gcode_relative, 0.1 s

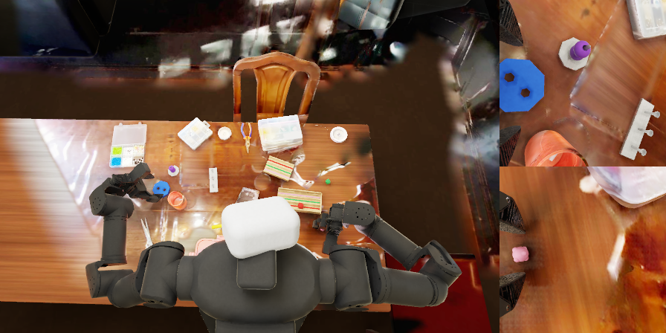R 210 -291 16, 0 0 -100, 23 97 -1, 45. L 378 422 54, 27 -42 -87, -85 -53 0, 88. Camera -5 8 1345, 35 1 -94, 2 -100 -1

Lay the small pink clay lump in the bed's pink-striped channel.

T1 G91 G1 X0.0 Y0.0 Z0.0 A0.0 B0.0 C0.0 S40.9
T2 G91 G1 X0.0 Y0.0 Z0.0 A0.0 B0.0 C0.0 S88.4
